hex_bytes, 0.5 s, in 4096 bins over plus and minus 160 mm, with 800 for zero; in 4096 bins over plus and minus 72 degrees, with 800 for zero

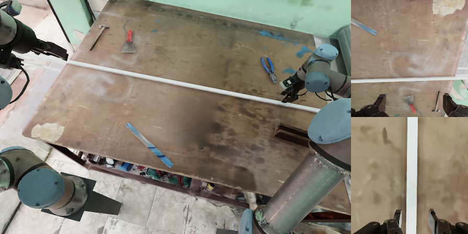R 617 805 578, 0 100 0, -20 0 -98, 45. L -372 462 474, 9 88 47, -97 -2 23, 87. Camera 874, 4 88 48, 100 -5 0

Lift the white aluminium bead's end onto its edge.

8078099998008008007CE800800800800800800010
